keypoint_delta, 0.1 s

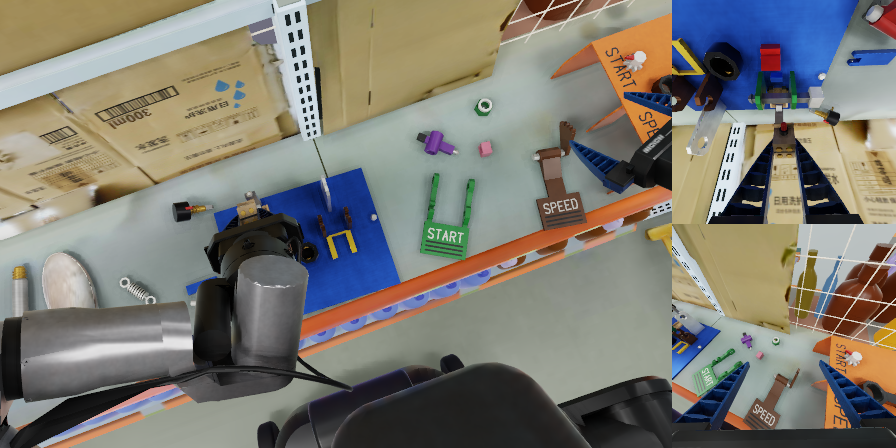R 362 679 267, -53 59 61, 75 0 66, 101. L -124 750 153, -19 82 54, -95 -1 -32, 26. Camera 846, 0 98 19, 100 0 0

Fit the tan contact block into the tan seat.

L506531503527500511479499494
